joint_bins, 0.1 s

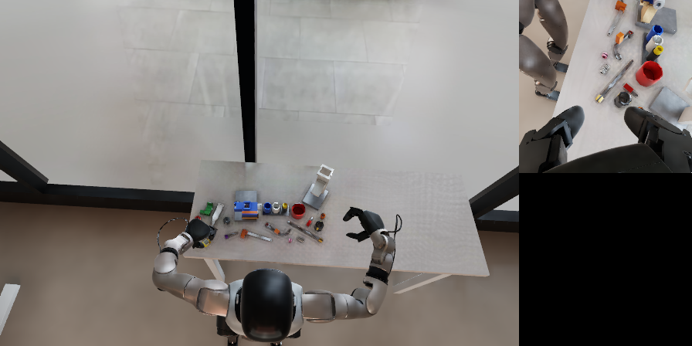R joints -10 -57 -14 21 -2 -16 38, 289 -282 190, 0 64 -77, 97 19 16, 42, tips -13 58 129, -14 108 127, -47 42 59. L joints -32 66 -69 33 23 -31 26, 248 240 33, -13 -13 -98, 73 -68 0, 29, tips 7 66 124, 8 101 131, 45 42 56. Camera -99 14 1254, 48 3 -88, 6 -100 1

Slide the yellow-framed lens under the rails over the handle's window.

128 128 128 128 128 128 128 105 128 128 128 128 128 128 128 128 128 129 128 128 126 129 130 129 96 128 128 128 128 128 128 128 128 128
